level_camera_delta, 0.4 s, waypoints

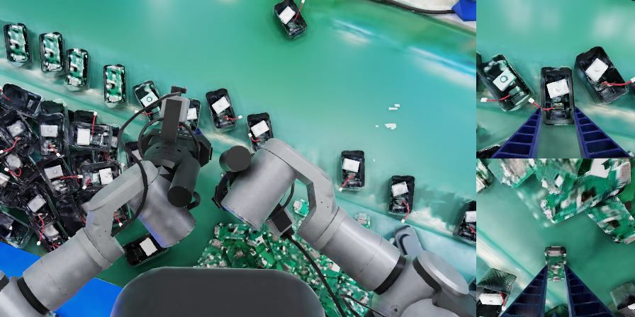R -3 1130 190, -9 99 11, -77 0 -63, 25. L -99 1121 291, 9 76 64, 99 0 -15, 42. Camera 1142, 0 98 21, 100 0 0

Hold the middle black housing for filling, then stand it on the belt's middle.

R504475497499496499475 L504471498500503500458
